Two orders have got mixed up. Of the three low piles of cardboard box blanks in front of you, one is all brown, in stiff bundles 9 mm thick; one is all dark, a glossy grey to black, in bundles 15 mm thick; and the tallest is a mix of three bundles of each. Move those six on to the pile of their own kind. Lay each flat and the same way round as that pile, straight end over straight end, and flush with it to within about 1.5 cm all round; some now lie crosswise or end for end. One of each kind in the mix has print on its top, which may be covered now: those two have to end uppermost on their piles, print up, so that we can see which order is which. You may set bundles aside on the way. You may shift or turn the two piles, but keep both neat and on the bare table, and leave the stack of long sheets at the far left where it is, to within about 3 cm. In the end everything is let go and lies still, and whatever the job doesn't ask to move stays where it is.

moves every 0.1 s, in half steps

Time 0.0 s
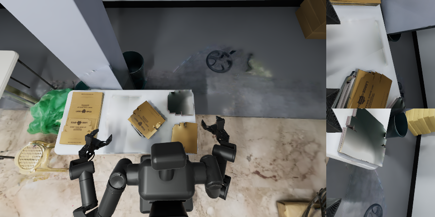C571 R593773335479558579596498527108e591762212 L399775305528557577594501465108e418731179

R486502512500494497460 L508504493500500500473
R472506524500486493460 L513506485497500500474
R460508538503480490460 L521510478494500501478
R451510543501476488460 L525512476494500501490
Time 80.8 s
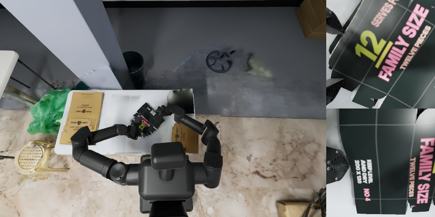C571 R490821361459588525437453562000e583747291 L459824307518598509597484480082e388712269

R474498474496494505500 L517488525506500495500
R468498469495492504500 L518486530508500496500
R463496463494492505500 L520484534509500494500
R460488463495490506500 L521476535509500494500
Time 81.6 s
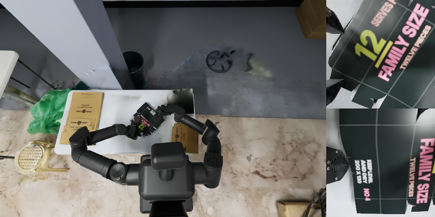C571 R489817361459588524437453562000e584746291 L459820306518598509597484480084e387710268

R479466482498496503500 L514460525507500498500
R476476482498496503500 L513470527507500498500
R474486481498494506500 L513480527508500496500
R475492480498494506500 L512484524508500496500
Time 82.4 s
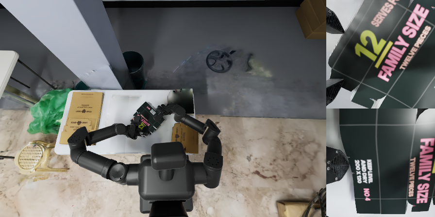C571 R490815361459588524437454563000e584746292 L459818307518598509597484480083e387709267

R475492480498494503500 L512486524508502496500
R475492480498494506500 L512484524508502496500
R475494480498494506500 L513484522505500496500
R475494480498494503500 L513486522505500496500
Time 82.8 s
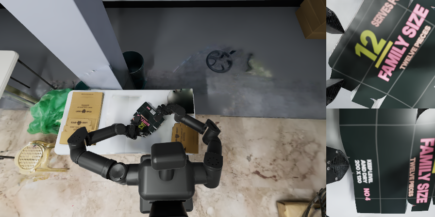C571 R490815361459588525437453562000e585746291 L459817306519598509597484480083e387709267

R475492480498494503500 L512486524507500498500
R475492480498494503500 L512486524507500498500
R475492480498494503500 L512486524507500498500
R475492480498494503500 L512486524507500498500
R478486469496496505500 L521478525508502496500
R482482460495496506500 L530470527508504496500
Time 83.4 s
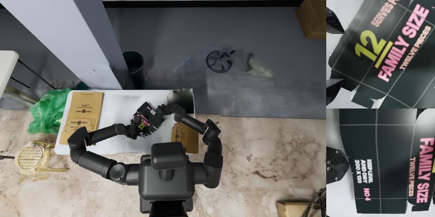C571 R490814360459588525438454563000e586746291 L460817306518598509597484480083e387709267

R502472447495498506500 L543456522508510496500
R518462439496502505500 L553446519509514494500
R522458432496504505500 L557442517510514493500
R497472443495498506500 L542456523509508494500
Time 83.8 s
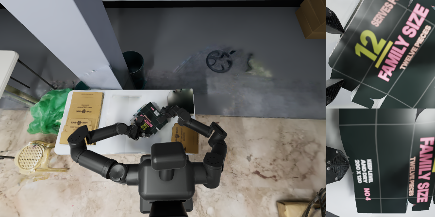C571 R500808356462588528443454568000e596746286 L465811304519598508595484473083e388708269

R498478442495498506500 L543460522509508494500
R512472437495500506500 L551456518511512495500
R518472431495500506500 L558454515509514494500
R522482432495502506500 L559466514509514494500
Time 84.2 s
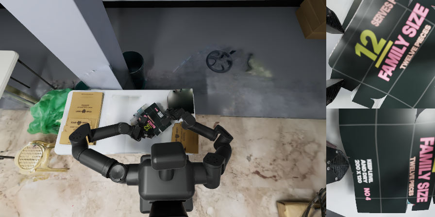C571 R509804351463588531448453571000e604746280 L471807301519598506592484465084e389708273

R525492429495504506500 L561476512509516494500
R523498428494504505500 L562480510509514494500
R523496428494504505500 L562482510506514495500
R523494428495504506500 L563482509506514495500
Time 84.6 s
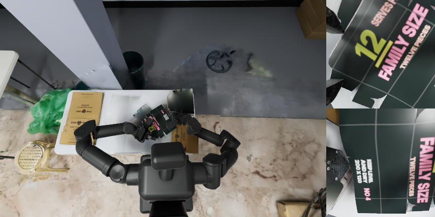C571 R522804344467588534456454577000e614744271 L480807298520598505588484456084e394709279

R521494431495504506500 L560484509508514493500
R520496428495504506500 L562484506508514493500
R525494429495504506500e537490446 L565484506508516493500
R521496431495504506500 L565482506505514494500
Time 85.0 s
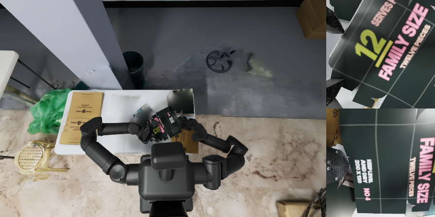C571 R535804336471588537463454581000e623740262 L488807295521598503583484447084e399711286

R520494433497506508500 L565484506505514494500
R522494432497506508500 L567484507508514493500
R521494431494504508500 L565484506506514492500
R521496431492506507500 L567484507505514494500
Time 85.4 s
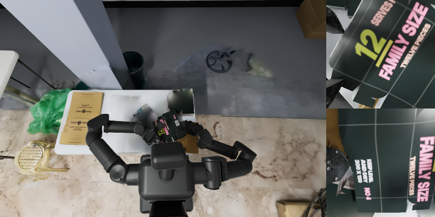C571 R547804329474587541472453584000e630733253 L496807292521598500577484439084e406712292

R522494432494506508500 L570482506505514494500
R518494434494504508500 L568482505505514494500
R518492434495506506500 L569482503506514492500
R521492434497508508500 L572484503506516492500
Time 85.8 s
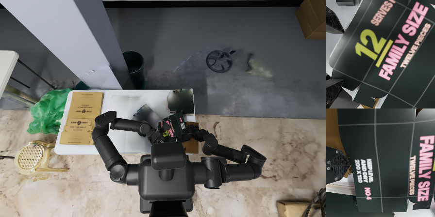C571 R559803321479587544482452586000e637722247 L505807290521598498571484431084e415713298

R506494440496504509500 L564484504505512494500
R496492448494500508500 L557482507503510492500
R491490454496500509500 L554482507503508492500
R490488456497500510500 L556482508503508492500
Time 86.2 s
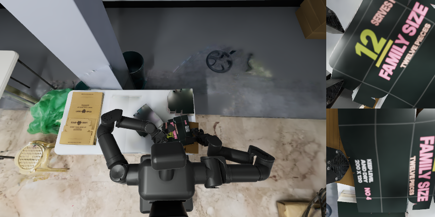C571 R568804315482588545488453587000e640709246 L511807288520598496565484426084e422714302

R488488459497500510500 L554482507504508491500
R484488461497500510500 L554482507504508491500
R482488464497500510500 L552484506503508492500
R483488463497500510500 L554484504503508492500
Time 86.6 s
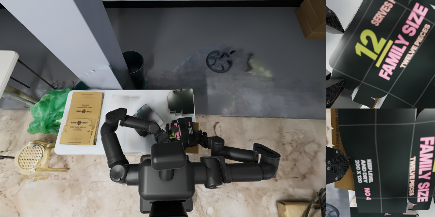C571 R574804310485588546493453588000e641698249 L516807287520598495561484422084e429714305

R483488463499502512500 L555484503503508492500
R486490462499504512500 L558486502503508492500
R487492463499504512500 L562488500503510492500
R489492465499504512500 L561486498501510491500
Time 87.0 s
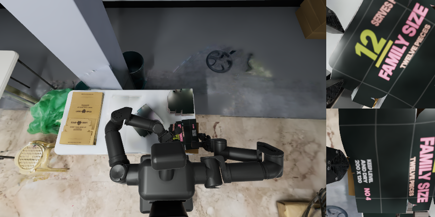C571 R582805305488588547499453588000e641689250 L522808286520598494555484418084e435715307

R490492466499504512500e493454512 L561486498500510493500
R479502477499502512500e496484509 L549496501500506493500
R467514488497498510500 L535504503501502491500
R461512496500496510500 L522508504502500494500
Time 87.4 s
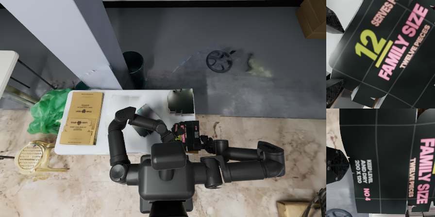C571 R586807302490588547501453588000e640686252 L525810286520598494552484416084e440716308

R468510496501498508500 L517508500
R480504497501498506500 L514502501e499518494
R490502497499500504500 L509500501500498497500e496516495
R497498498499500502500 L504496501
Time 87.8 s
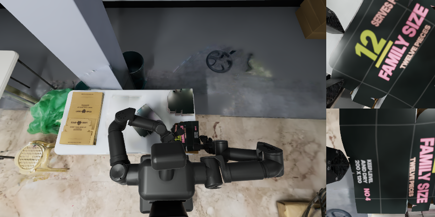C571 R585809302489588547502453588000e641687251 L525812285520598494552484416083e439718307

R506498499498500499500 L499494502500500500500
R513490499500500497500 L492486501500500503500
R517482500499500494500 L487480501501500506500
R516456502500500493500 L486456502501502506500
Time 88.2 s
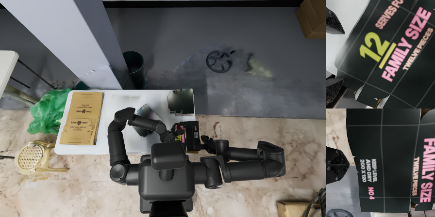C571 R588806301492588546501454589000e640683252 L523809285517598493553485417082e439717307

R513436502 L489436502
R508454506 L497454508e490482503
R505482506 L501482506e496500499
L503496500
